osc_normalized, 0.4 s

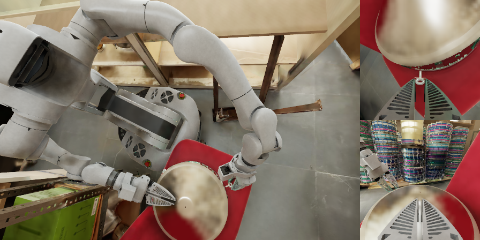R 414 -247 606, 94 10 -32, 11 -99 2, 8. L 614 -83 500, 7 -52 -85, -70 58 -41, 23. Camera 491 5 1253, -30 10 -95, 87 45 -22

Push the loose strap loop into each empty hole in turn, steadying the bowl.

[0.000, 0.000, 0.000, 0.000, 0.000, 0.000, 0.86, -0.028, -0.026, -0.004, 0.000, 0.000, 0.000, 0.80]
